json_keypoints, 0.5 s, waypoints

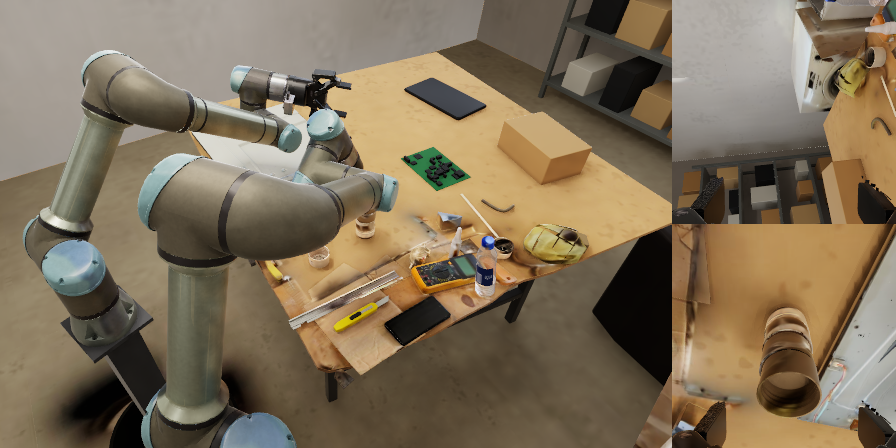R 649 8 184, 47 0 -88, -1 100 0, 88. L 759 148 355, 50 -85 -13, 0 14 -99, 87. Camera -129 -574 993, 54 47 -69, 65 -76 0
{"right": {"points": [592.8, 7.4, 289.9, 649.1, -46.0, 183.7, 648.3, 61.6, 183.7]}, "left": {"points": [698.7, 250.4, 370.1, 759.2, 155.7, 302.0, 759.2, 140.2, 408.1]}}

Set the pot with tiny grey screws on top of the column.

{"right": {"points": [568.4, 13.4, 280.0, 620.7, -39.8, 171.7, 620.1, 67.8, 172.0]}, "left": {"points": [698.9, 250.6, 370.0, 759.3, 155.8, 301.9, 759.4, 140.2, 408.0]}}
